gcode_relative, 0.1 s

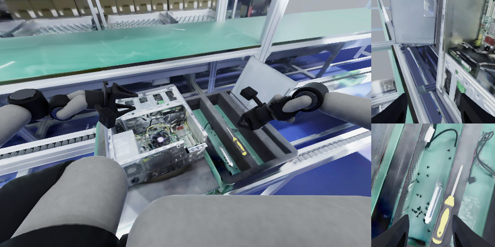R 482 -166 266, 43 35 -83, 59 -80 -3, 40. L 467 238 377, 44 -81 -39, -18 34 -92, 48. Base. Camera 63 62 693, 69 0 -72, 0 -100 0

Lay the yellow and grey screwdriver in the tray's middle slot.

T1 G91 G1 X-2.4 Y-10.4 Z-9.7 A1.5 B1.9 C-2.5 S40.5
T2 G91 G1 X0.0 Y0.0 Z0.0 A0.0 B0.0 C0.0 S49.1
